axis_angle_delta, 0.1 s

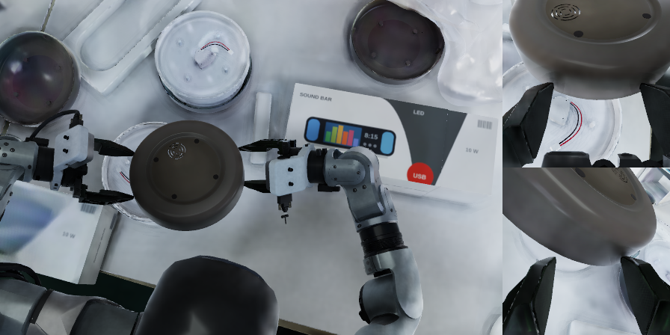R 277 50 152, -17 91 -39, 87 32 37, 47. L 204 217 171, 22 -88 -43, -91 -34 23, 67. Camera 105 -11 978, 20 6 -98, 30 -96 0

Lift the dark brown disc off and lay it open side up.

right position: 0.1 -1.2 0.8; rotation: 0.81 0.24 -0.54 9.1; gripper: 4.6
left position: 0.7 -3.1 0.9; rotation: -0.83 0.20 0.52 11.4; gripper: 6.6
